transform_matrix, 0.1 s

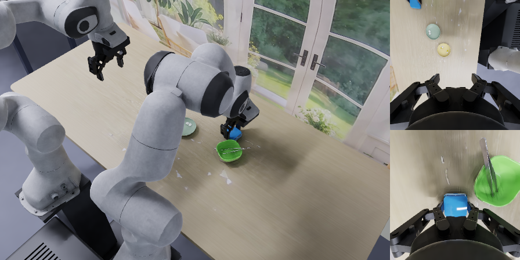R 579 -143 20, 0 0 -100, -99 12 0, 59. L 328 233 311, 0 1 -100, -100 0 0, 85. Camera -221 -588 1122, 50 40 -77, 62 -78 0
right matrix: -0.121 -0.993 -0.001 0.579 -0.993 0.121 0.002 -0.143 -0.002 0.001 -1.000 0.020; gripper: 0.059
left matrix: -0.003 -1.000 -0.002 0.328 -1.000 0.003 0.006 0.233 -0.006 0.002 -1.000 0.311; gripper: 0.085

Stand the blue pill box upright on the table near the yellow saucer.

right matrix: -0.114 -0.994 0.000 0.579 -0.994 0.114 0.003 -0.143 -0.003 0.000 -1.000 0.049; gripper: 0.019
left matrix: -0.003 -1.000 -0.002 0.327 -0.999 0.003 -0.036 0.228 0.036 0.002 -0.999 0.297; gripper: 0.045
